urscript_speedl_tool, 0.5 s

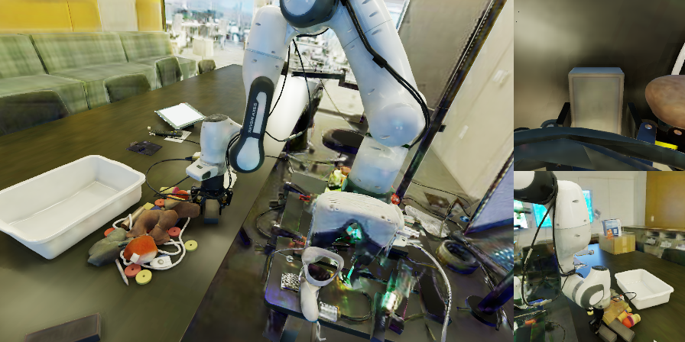R -81 605 679, 1 100 -6, -99 0 -11, 60. Camera 622, 7 52 85, 99 -14 0

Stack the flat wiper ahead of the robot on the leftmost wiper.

speedl(in_tool([0.000, 0.000, 0.000, 0.00, 0.00, 0.01]), a=5)
rq_move(230)
